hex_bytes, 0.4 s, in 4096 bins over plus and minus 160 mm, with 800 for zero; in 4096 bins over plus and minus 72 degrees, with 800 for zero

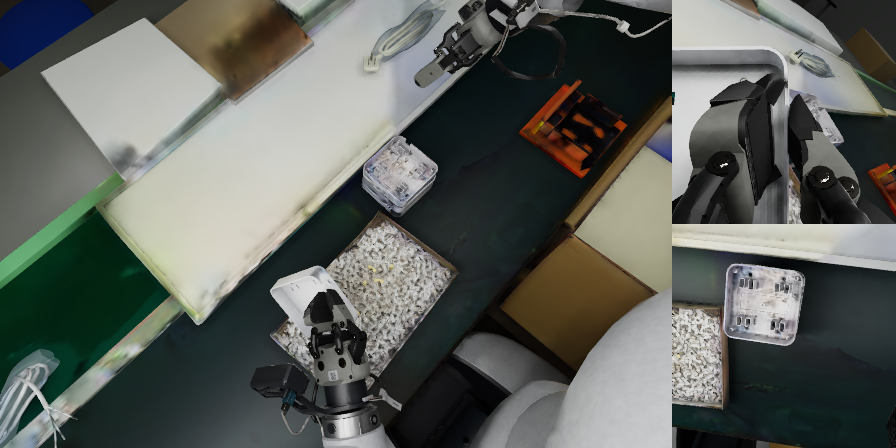R 144 461 415, -40 88 24, 62 7 78, 120. L -10 594 109, -19 -10 98, 72 -69 7, 2. Camera 767, 0 94 35, 100 0 0

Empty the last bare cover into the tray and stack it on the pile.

80080080080080080000165E9379D87336C4912FFF
